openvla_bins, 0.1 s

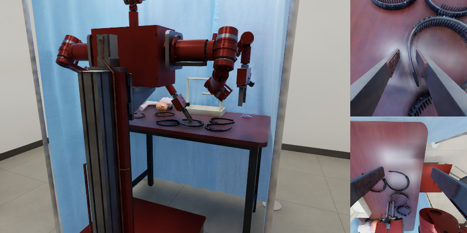R 337 -74 1156, -1 97 25, -41 22 -88, 94. L 96 20 1434, 54 84 11, -17 24 -96, 31. Camera 387, 0 -97 -25

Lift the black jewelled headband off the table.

131 129 135 131 124 124 147 128 128 128 128 128 128 0
